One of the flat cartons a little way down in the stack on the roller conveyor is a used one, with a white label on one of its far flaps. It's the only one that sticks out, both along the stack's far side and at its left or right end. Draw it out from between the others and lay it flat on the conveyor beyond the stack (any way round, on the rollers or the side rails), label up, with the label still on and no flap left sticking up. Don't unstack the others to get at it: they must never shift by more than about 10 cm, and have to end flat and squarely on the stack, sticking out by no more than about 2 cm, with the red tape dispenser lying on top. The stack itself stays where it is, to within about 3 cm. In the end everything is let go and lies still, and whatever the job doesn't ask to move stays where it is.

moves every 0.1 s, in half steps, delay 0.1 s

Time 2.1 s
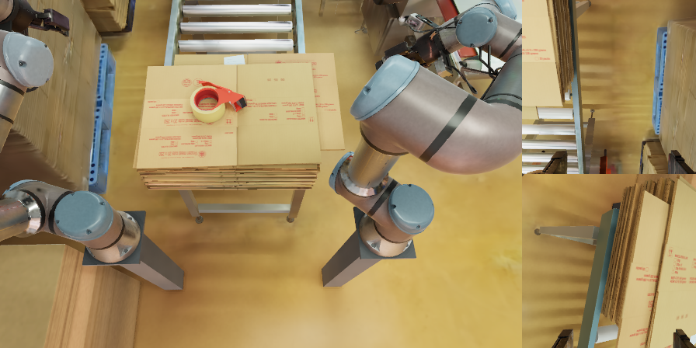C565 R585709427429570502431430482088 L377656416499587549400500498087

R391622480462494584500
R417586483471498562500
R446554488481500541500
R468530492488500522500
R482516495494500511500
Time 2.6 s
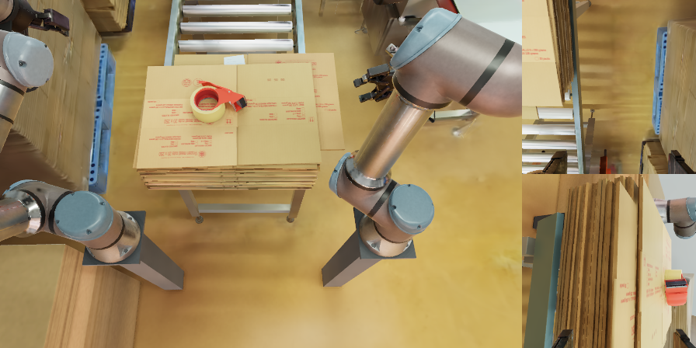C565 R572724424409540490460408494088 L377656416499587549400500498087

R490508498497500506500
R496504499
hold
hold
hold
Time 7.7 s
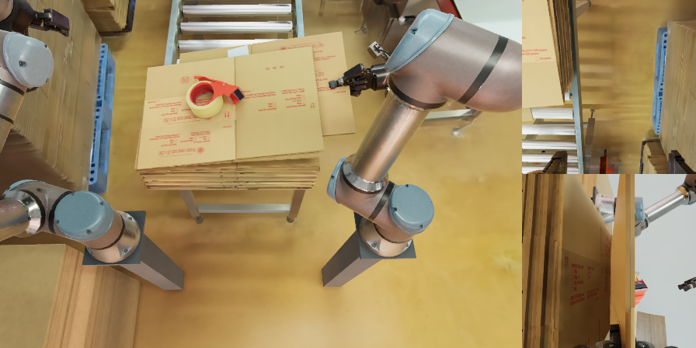C565 R553709422402516489484401496007 L377656416499587549400500498087

R542484512
R544486514
R545488515
R545488515
R537490512
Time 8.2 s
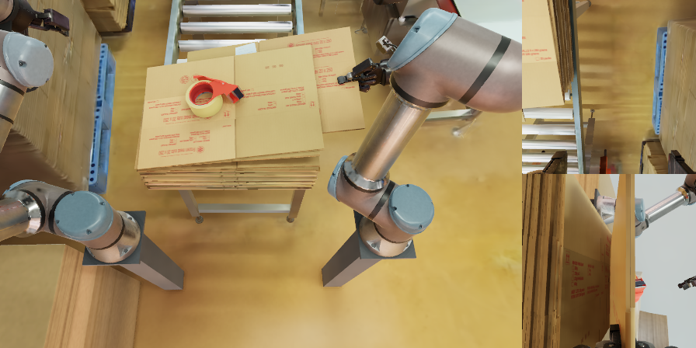C565 R560707423402518489483402496007 L377656416499587549400500498087

R537490512
R538492511
R539492512499500499493
R544490514
R544490514
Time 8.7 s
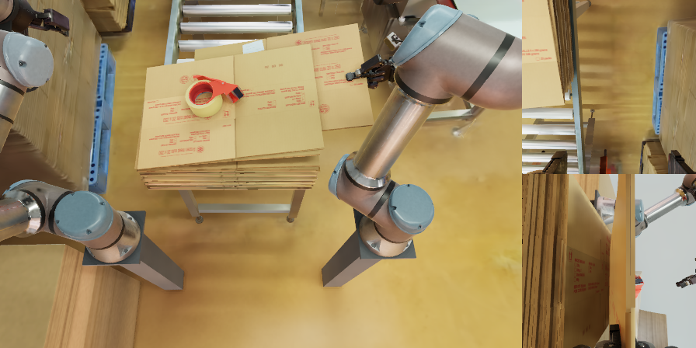C565 R565706425402518489482402496008 L377656416499587549400500498087

R546490514
R546490514
R538492511
R538492511
R538494511500500500493
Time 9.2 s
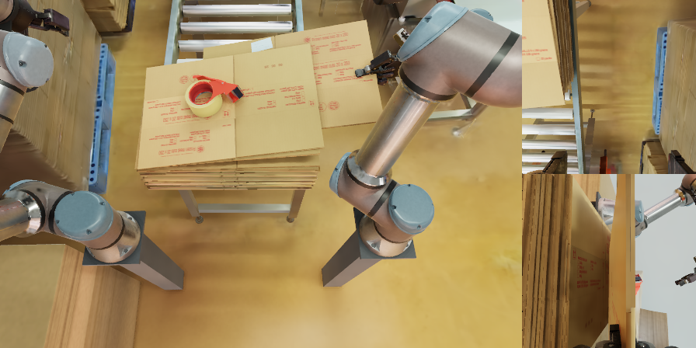C565 R572704427402518489482402496008 L377656416499587549400500498087

R541494513
R544494514
R545494515
R546494514
R546494514
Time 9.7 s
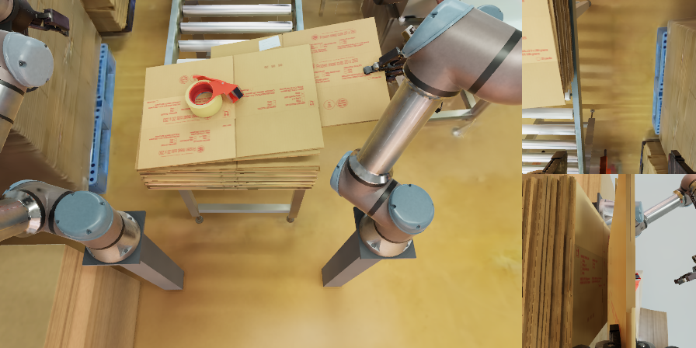C565 R578703429402519489482402496008 L377656416499587549400500498087

R538496511
R537496512
R538496511
R541496513
R544496514
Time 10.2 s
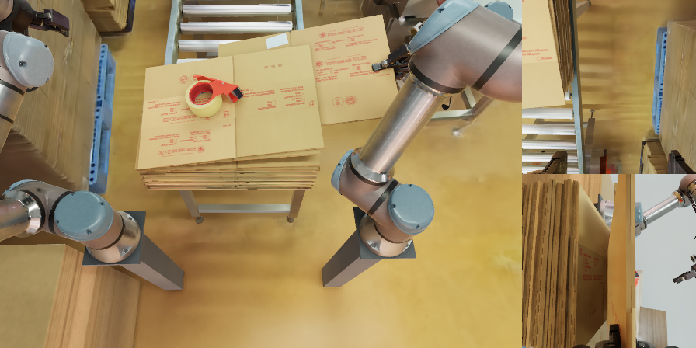C565 R584702431402519489481402496008 L377656416499587549400500498087

R546496514
R546496514
R548496515
R538496511
R538498511500500500492
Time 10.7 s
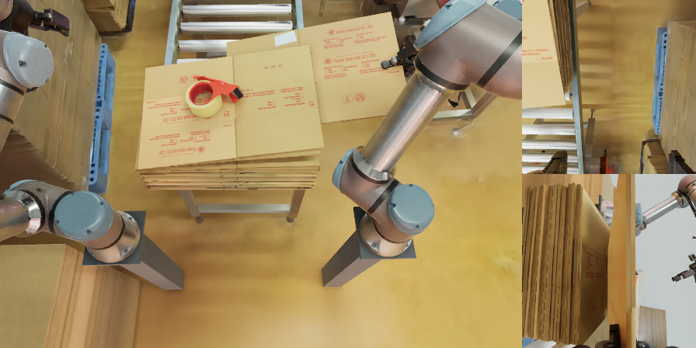C565 R591701433402519489481402496008 L377656416499587549400500498087

R538498511
R541498513
R544496514
R546496514
R546496514
